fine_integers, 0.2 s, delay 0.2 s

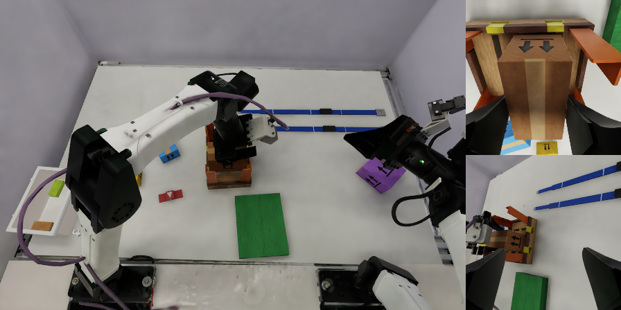R 300 -286 214, 83 47 -29, 19 -73 -66, 91. L 324 26 104, -1 -25 -97, -100 -7 3, 59. Camera 9 3 706, 45 1 -89, 2 -100 -1
29981,-28612,21450,-20644,2467,-12376,9097,32407,2577,10397,21606,-19981,2451,5947

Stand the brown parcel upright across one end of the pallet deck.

29981,-28612,21449,-20643,2470,-12374,9220,32224,2587,11286,21688,-19939,2787,4822
